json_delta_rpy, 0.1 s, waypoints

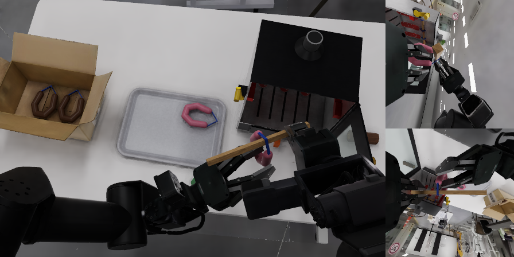R 411 -116 293, 69 21 -69, 60 36 71, 10. L 367 -69 250, 55 -77 33, -84 -53 15, 37. Camera 153 21 894, 37 6 -93, 17 -99 0

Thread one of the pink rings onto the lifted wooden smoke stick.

{"right": {"position": {"x": 0.5, "y": -0.1, "z": -0.1}, "rotation": {"roll": -0.1, "pitch": 0.4, "yaw": -0.2}, "grip": 0.00}, "left": {"position": {"x": -16.2, "y": 25.1, "z": -4.4}, "rotation": {"roll": -0.1, "pitch": 0.1, "yaw": -0.2}, "grip": 0.35}}
